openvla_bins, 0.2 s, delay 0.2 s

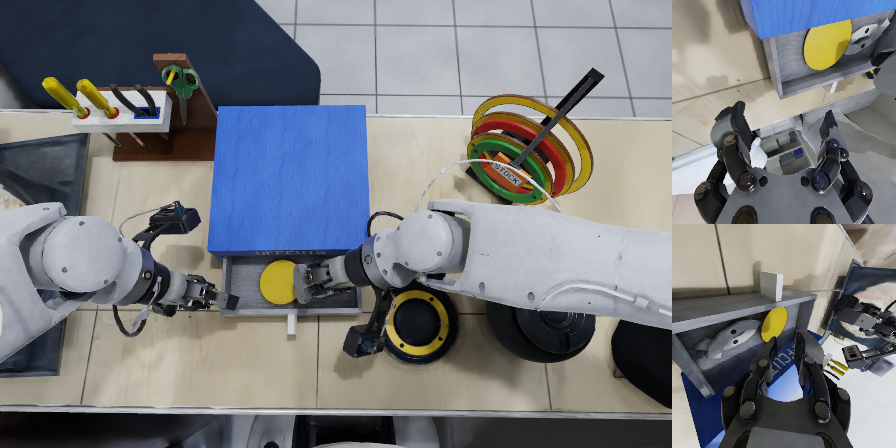R -52 101 648, -73 32 60, -66 -8 -75, 24. L -203 121 629, 34 36 87, 94 -3 -35, 92. Camera 753, 0 -28 -96

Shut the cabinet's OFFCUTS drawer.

143 128 120 119 134 139 137 140 144 129 138 125 136 222
